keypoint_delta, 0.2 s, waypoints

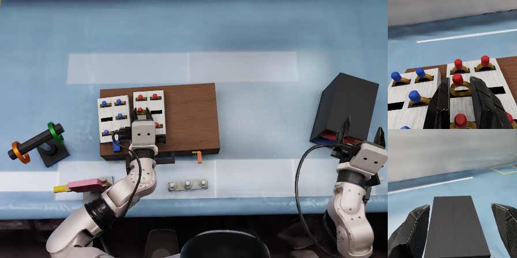R 346 724 205, 36 9 93, 93 -1 -36, 60. L -123 828 269, -11 29 95, 99 12 7, 20. Camera 940, 0 96 27, 100 0 0

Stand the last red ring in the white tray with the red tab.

R500500500496500502504500498 L499507500480496499519501502
